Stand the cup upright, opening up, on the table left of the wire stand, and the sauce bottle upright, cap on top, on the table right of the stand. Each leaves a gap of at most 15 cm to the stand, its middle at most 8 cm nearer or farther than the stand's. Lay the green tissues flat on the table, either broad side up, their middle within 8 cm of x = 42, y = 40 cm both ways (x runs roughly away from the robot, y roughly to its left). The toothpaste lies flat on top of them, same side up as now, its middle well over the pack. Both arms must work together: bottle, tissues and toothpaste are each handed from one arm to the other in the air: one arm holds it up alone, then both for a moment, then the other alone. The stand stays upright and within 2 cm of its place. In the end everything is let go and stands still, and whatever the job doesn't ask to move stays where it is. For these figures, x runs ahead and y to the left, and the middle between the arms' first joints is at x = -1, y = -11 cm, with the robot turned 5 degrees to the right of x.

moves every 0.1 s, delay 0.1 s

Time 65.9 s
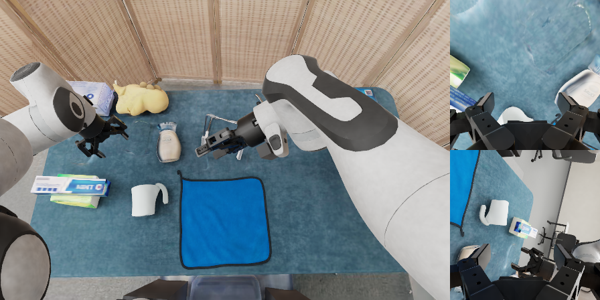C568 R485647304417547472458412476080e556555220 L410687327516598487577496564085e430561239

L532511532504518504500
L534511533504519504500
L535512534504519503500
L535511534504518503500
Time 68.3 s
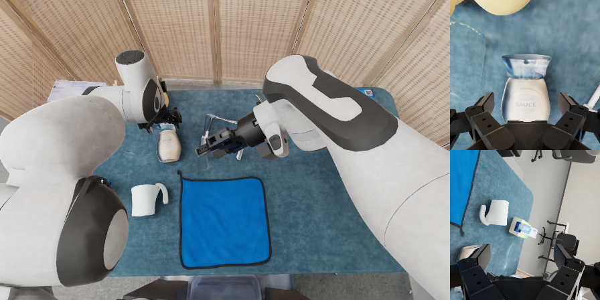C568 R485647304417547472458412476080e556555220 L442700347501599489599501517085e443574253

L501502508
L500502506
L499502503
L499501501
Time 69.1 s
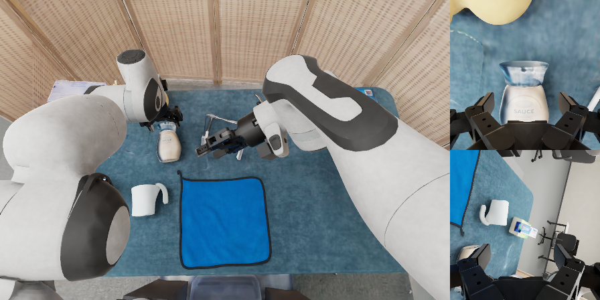C568 R485647304417547472458412476080e556555220 L442701350501600491599500516085e443575254

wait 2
L500506498
L499512496
L499525495
L499537493
L499539492
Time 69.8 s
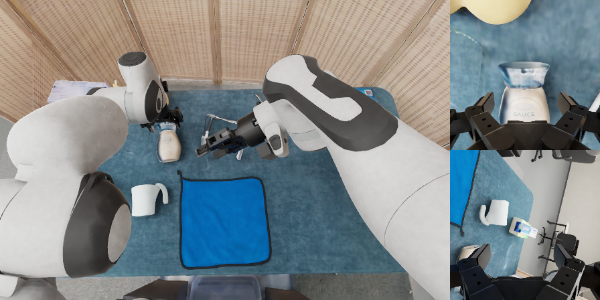C568 R485647304417547472458412476080e556555220 L442705349501600491599501516085e443577256

L500537493
L500526495
L501516497
L501507498
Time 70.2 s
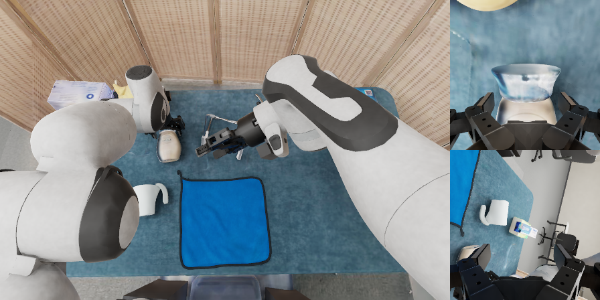C568 R485647304417547472458412476080e556555220 L442715348500600490599502515085e443581259

L502502499
L502501499
L502501499
L502501498501499498460
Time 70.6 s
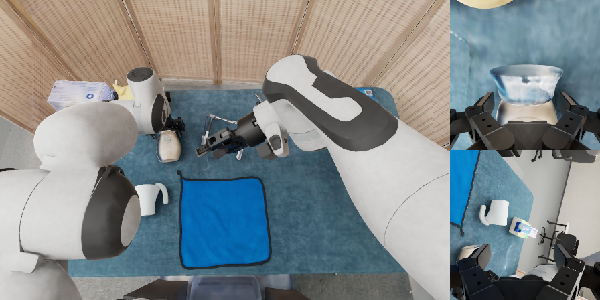C568 R485647304417547472458412476080e556555220 L442716348500600491599502515085e443581259

L501501498500499498460
L501501498500499499460
L500501497500499499460
L501501497500500500460
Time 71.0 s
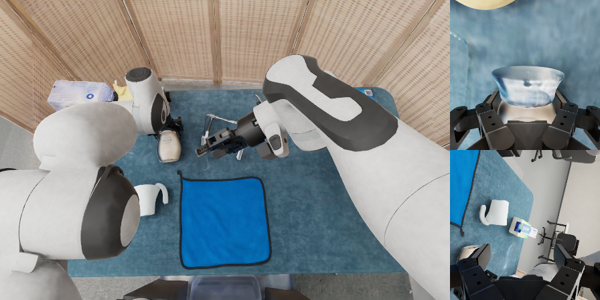C568 R485647304417547472458412476080e556555220 L442716348501600491599500516067e443581259

L501501497500500500460
L501501497500500500460
L501501497
L501501497
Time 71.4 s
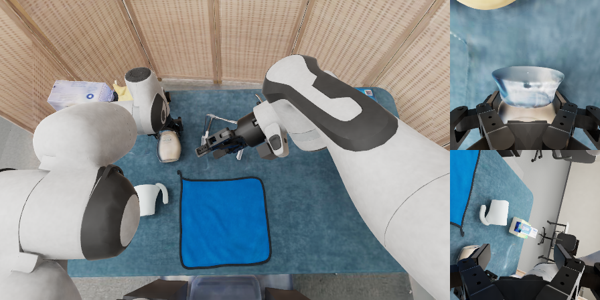C568 R485647304417547472458412476080e556555220 L442716348502600492599500516067e443581259

L501501497
L501501497
R501499501 L501494496
R503498501 L501487496
R502499501 L506473491501501498490
